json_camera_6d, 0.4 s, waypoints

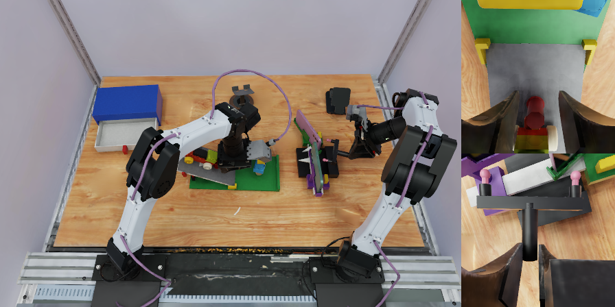R 371 0 985, -69 30 66, 31 -70 64, 16. L -15 37 1033, 11 53 84, -4 85 -53, 39. Camera 958, -2 -52 -85
{"right": {"position": [0.371, 0.000, 0.985], "rotation": [-0.656, -0.647, -0.388, 0.312, -0.701, 0.641], "gripper": 0.016}, "left": {"position": [-0.015, 0.037, 1.033], "rotation": [0.994, -0.025, -0.110, -0.038, 0.846, -0.532], "gripper": 0.039}}

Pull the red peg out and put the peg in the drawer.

{"right": {"position": [0.371, 0.001, 0.985], "rotation": [-0.655, -0.646, -0.391, 0.306, -0.701, 0.645], "gripper": 0.000}, "left": {"position": [-0.015, 0.027, 1.020], "rotation": [0.990, -0.040, -0.138, -0.035, 0.864, -0.502], "gripper": 0.038}}
